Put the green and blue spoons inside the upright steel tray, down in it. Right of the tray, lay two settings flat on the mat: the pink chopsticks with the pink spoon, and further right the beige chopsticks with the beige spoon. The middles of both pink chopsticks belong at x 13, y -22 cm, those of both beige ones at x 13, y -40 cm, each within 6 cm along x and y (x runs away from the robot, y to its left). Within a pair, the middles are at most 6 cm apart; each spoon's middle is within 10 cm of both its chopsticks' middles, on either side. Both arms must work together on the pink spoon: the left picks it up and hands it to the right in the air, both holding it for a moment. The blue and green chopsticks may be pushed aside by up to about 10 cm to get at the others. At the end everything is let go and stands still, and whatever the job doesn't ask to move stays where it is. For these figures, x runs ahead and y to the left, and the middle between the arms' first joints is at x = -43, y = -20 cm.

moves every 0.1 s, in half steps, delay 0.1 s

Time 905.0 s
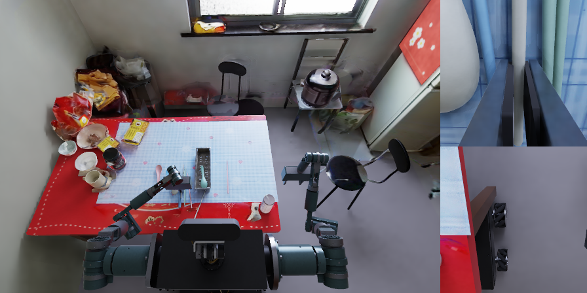C557 R593802381498600501600502499080e603786319 L433829381500600499600500501005e372780328

L500474500
L500450500
L519442504502500484500
L537444504500500468500
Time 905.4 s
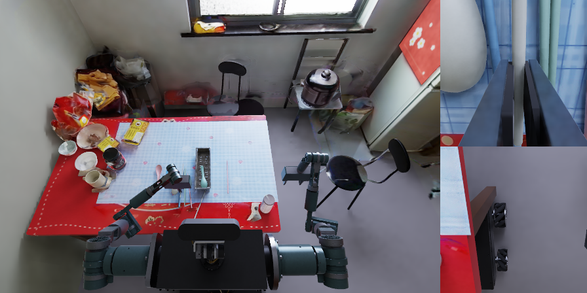C557 R593802381498600501600502499080e603786319 L434823381502600499600498501005e372779329

L547446505500500462500
L555448506502500462500
L561446503502500462500
L563446503500500462500
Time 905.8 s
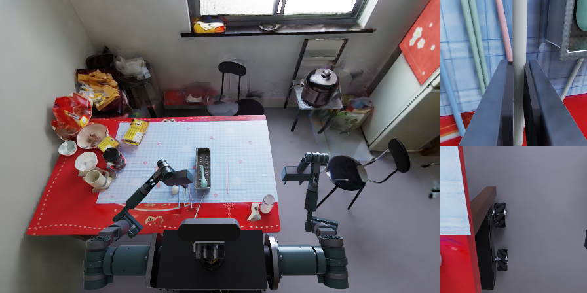C557 R593802381498600501600502499080e603786319 L445811382529596500596471501005e372780327

L537470504499500478500
L508492501
L500500500
hold
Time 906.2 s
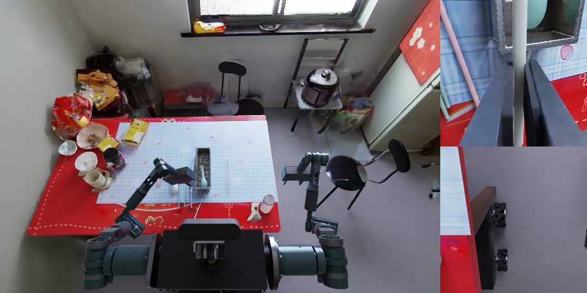C557 R593802381498600501600502499080e603786319 L452805382542591499591458501005e375782326

L510502503e506500503
L537508508498500496500e519498510
L576516511495500493500e534496518
L606524514495500489500e549492524
L633528515494502487500e564488529
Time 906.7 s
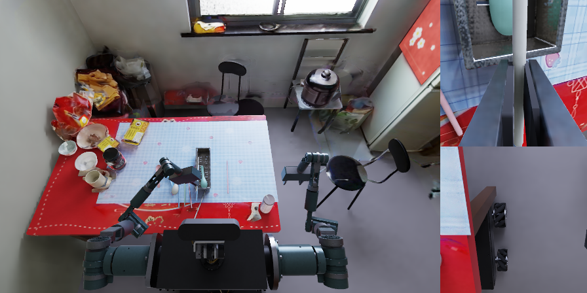C557 R593802381498600501600502499080e603786319 L463808384546589497589454502005e380781328

L650530513495502489500e574480534
L660530510497500488500e583474535
L662528505499500490500e586470532
L655528500499502492500e588464530
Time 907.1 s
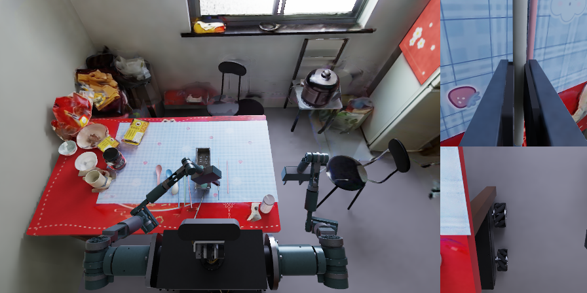C557 R593802381498600501600502499080e603786319 L495815387554584495584446503005e395777334

L645526497501502494500e586460526
L627522497505500495500e579460521
L606518498506500497500e568462514
L584514498506500499500e558466511
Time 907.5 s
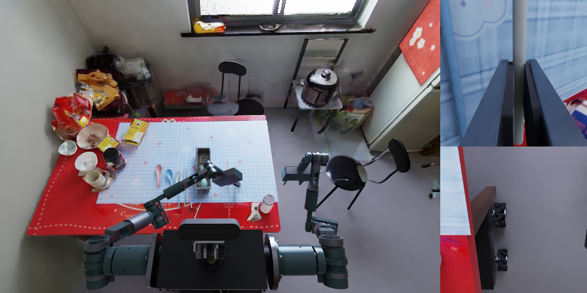C557 R593802381498600501600502499080e603786319 L523821387558581497582442502005e411770339

L561508501506500499500e543474507
L534504500e525484503
L512502501e508494501
hold
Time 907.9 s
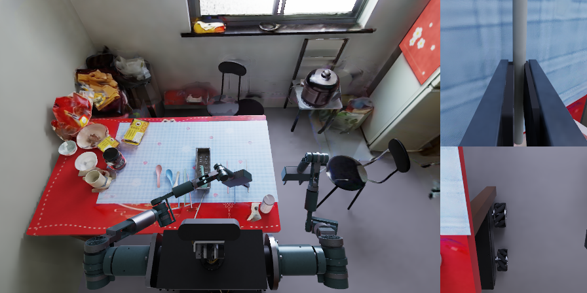C557 R593802381498600501600502499080e603786319 L534822387558581499581442500005e420765341

hold
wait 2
L500512500
L500524500
L500528498
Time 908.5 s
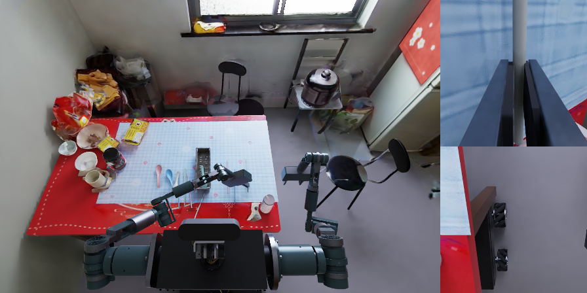C557 R593802381498600501600502499080e603786319 L534823388558581500581442500005e420765341

L500516498
L500510500e507512487
L500508500e507512487
L502506498500498498512
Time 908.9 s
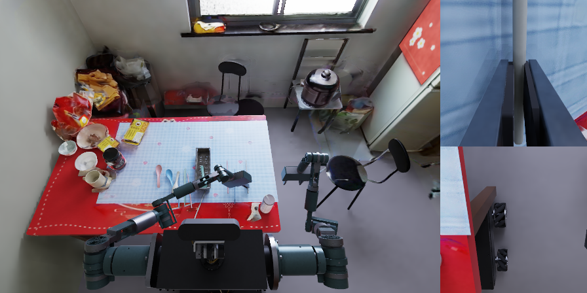C557 R593802381498600501600502499080e603786319 L534827388558581500581442500004e421766339

L500502500500500500512
hold
hold
hold
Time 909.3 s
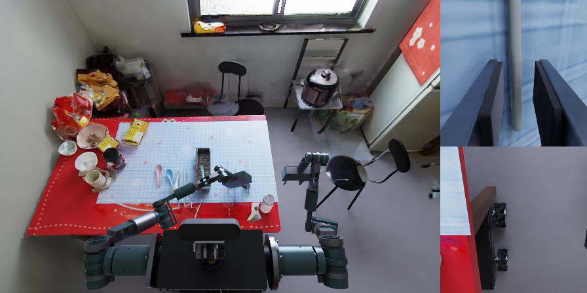C557 R593802381498600501600502499080e603786319 L535827387559581500581441500016e422766338

hold
L500476500
L500450500
L486444498501496508500
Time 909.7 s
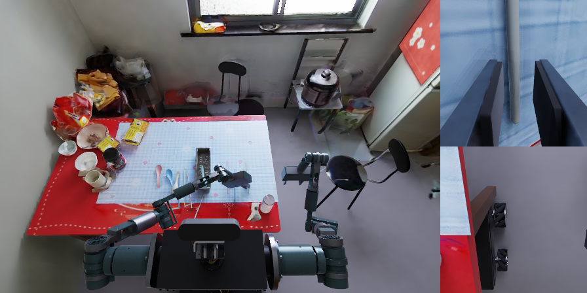C557 R593802381498600501600502499080e603786319 L534824387558581499581442500016e421766339

L471450495500494518500
L459452493498494520500
L453448493498494520500
L447450492499494522500
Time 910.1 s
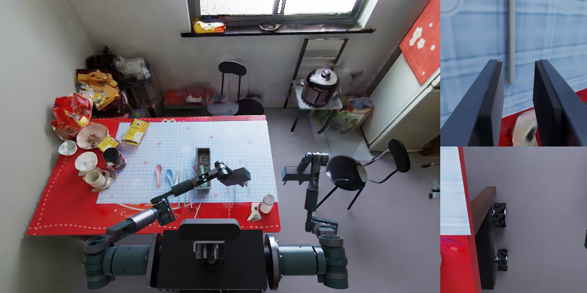C557 R593802381498600501600502499080e603786319 L527814385548588500588452505016e420762342

L445450490499494522500
L469470496499498512500
L494490501
hold
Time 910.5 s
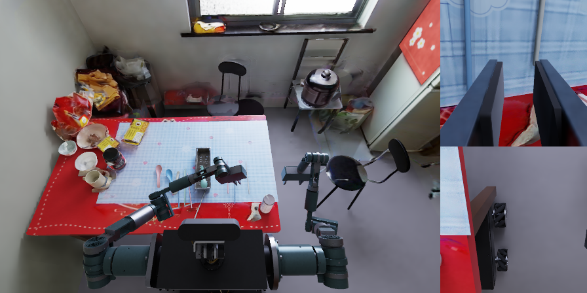C557 R593802381498600501600502499080e603786319 L519806384537593501593463508016e418759346

hold
L486506500e490508497
L443516497499498508500e465524496
L390530489498494516500e438540489
L349538479497492523500e413554482
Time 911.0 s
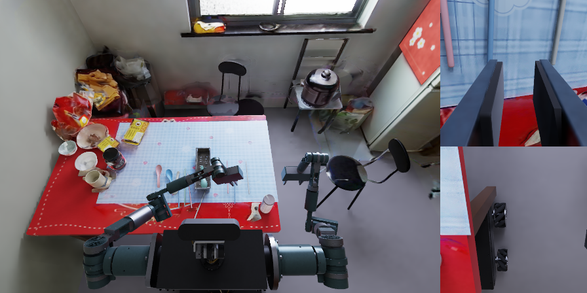C557 R593802381498600501600502499080e603786319 L510808383533595501594467508016e413762345

L317542469495492527500e396556474
L302534463495492529500e389554465
L306526456497490529500e390546458
L326514454499492526500e403536459
